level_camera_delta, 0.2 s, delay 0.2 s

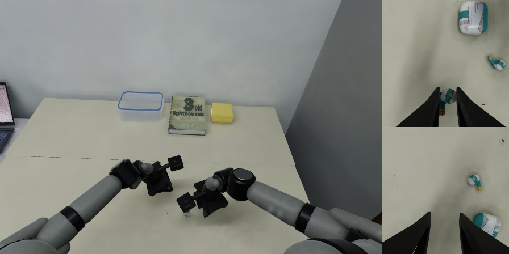R 64 776 425, -18 98 -8, -49 -1 87, 32. L -52 781 513, 52 84 16, 30 0 -95, 17. Camera 849, 2 69 72, 100 -3 0

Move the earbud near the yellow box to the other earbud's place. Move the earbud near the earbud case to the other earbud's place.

R609480470500502500501 L618500527501480499483
